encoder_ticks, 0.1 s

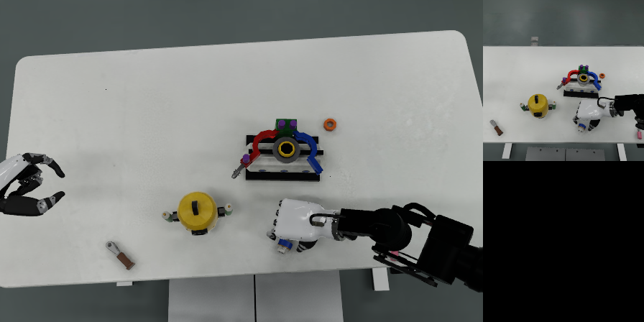R joints 47 -32 11 95 -128 12 16, 267 -70 19, -46 21 -86, 43 90 -1, 49, tips -42 117 190, -43 182 204, -49 122 152, -69 128 142, -89 134 133. L joints -55 92 -6 -96 43 -19 -19, 349 346 220, 10 -86 -50, 99 12 1, 26, tips 37 98 198, 41 159 210, 44 111 155, 65 115 148, 87 119 142. Camera 158 27 959, 30 0 -95, 0 -100 0
2583,1681,2177,3134,591,2190,2225,49,-42,117,190,-43,182,204,-49,122,152,-69,128,142,-89,134,133,1419,3094,1982,952,2534,1837,1834,26,37,98,198,41,159,210,44,111,155,65,115,148,87,119,142

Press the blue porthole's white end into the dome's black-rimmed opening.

2578,1686,2173,3133,586,2185,2221,54,-42,117,190,-43,182,204,-49,122,151,-69,128,142,-89,134,133,1419,3094,1982,952,2534,1837,1834,31,37,98,198,41,159,210,44,111,155,65,115,148,87,119,142
